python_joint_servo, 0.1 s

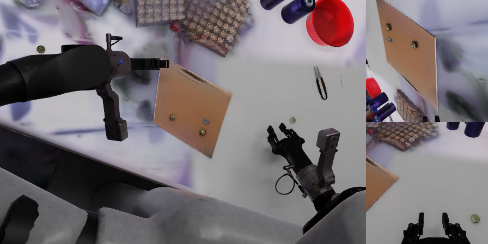R joints -14 77 -48 -109 53 -13 -11, 321 -268 50, 71 39 -59, 48 -87 -1, 32. L joints -13 56 55 -104 68 -13 -14, 366 103 50, 45 -61 -65, -8 70 -71, 14. Camera 77 242 867, 20 -28 -94, 27 -90 33
right.servo_j([-0.236, 1.346, -0.834, -1.899, 0.926, -0.235, -0.184])
right.gripper.move(0.032)
left.servo_j([-0.220, 0.985, 0.961, -1.823, 1.185, -0.226, -0.241])
left.gripper.move(0.014)

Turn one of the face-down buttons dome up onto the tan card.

right.servo_j([-0.240, 1.347, -0.830, -1.828, 0.935, -0.302, -0.128])
left.servo_j([-0.254, 0.963, 1.001, -1.857, 1.329, -0.234, -0.283])
left.gripper.move(0.007)
